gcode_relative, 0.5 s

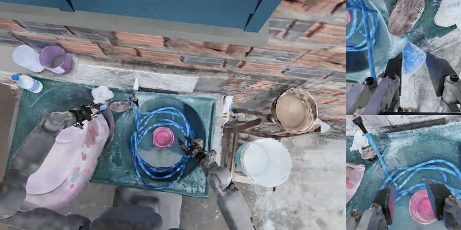R 470 -197 198, 54 59 -60, 43 -81 -41, 41. L 584 263 154, 42 -43 -80, 77 63 7, 29. Camera 418 -153 1349, 14 1 -99, 12 -99 0

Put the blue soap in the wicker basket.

T1 G91 G1 X-29.5 Y60.4 Z30.7 A10.0 B6.0 C6.6 S39.6
T2 G91 G1 X-35.5 Y-52.9 Z27.0 A-2.9 B-6.8 C-6.8 S0.4
